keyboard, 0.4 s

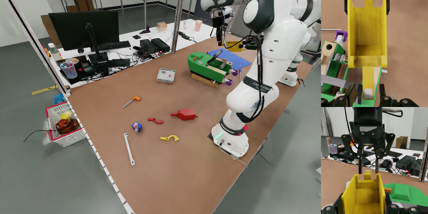R 579 379 962, -90 25 36, 37 0 93, 57. L 458 397 1011, 40 90 -18, -38 -1 -93, 38. Camera 752, 5 74 67, 100 -7 0

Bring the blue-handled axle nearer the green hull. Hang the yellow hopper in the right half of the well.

R> x40
